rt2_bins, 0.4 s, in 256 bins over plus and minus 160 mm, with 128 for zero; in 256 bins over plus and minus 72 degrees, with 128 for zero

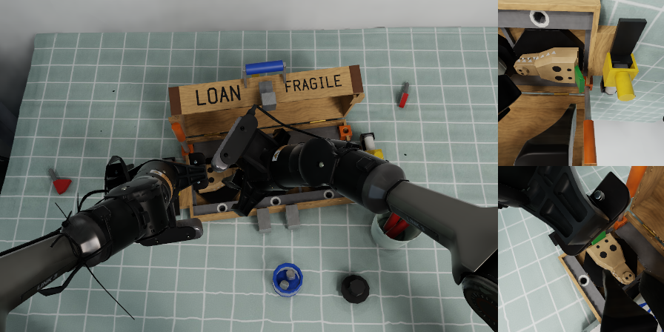R 303 44 90, 27 58 -77, 90 -43 -2, 28. L 310 158 93, 57 5 -82, -12 99 -2, 94. Camera 3 0 849, 38 3 -93, 0 -100 -3

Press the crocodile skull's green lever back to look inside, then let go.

0 128 128 128 128 128 128 182 128 128 128 128 128 128 10
